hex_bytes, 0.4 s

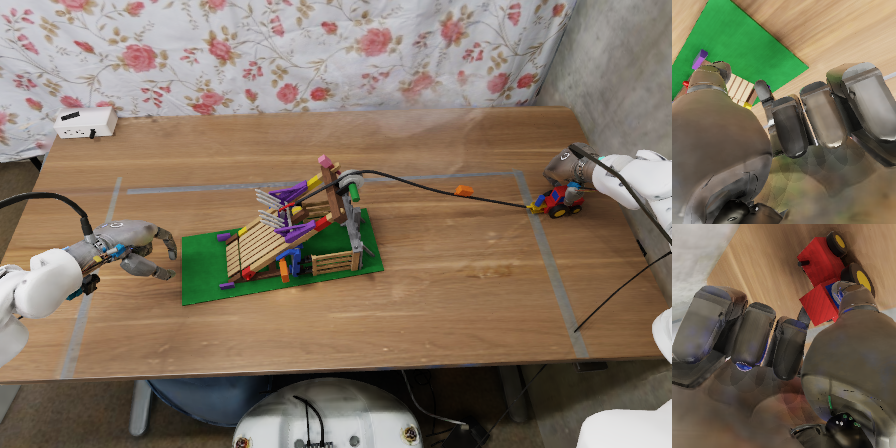R 534 830 654, 47 87 11, 19 2 -98, 25, tips -44 -147 239, -42 -182 240, -19 -148 138, 2 -149 134, 22 -157 126. L -331 792 441, 21 98 -5, -19 9 98, 29, tips -72 149 226, -71 187 226, -35 155 127, -17 158 124, 2 165 116. Camera 896, 0 83 56, 100 0 0

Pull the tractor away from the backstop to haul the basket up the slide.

857805831800800800FFF800800800800800800800800800800800800800800800800800800800800800ADC800800800800800800800800800800800800800800800
